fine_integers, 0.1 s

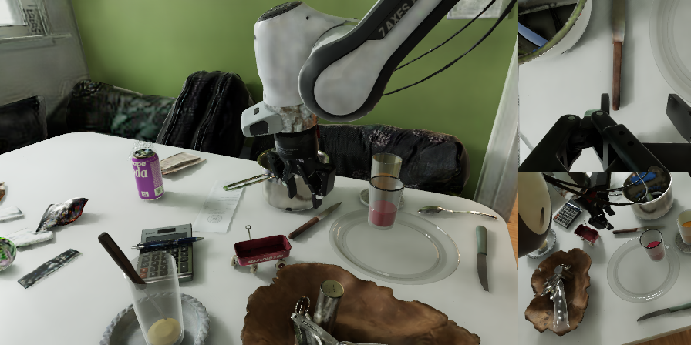R 628 132 96, 4 -23 -97, -99 -12 -1, 58. Camera 229 557 428, 71 -56 -43, -63 -78 -3
62758,13204,9551,22310,-19776,2742,5793

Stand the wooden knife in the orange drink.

64062,13133,7650,21841,-19820,2881,5831
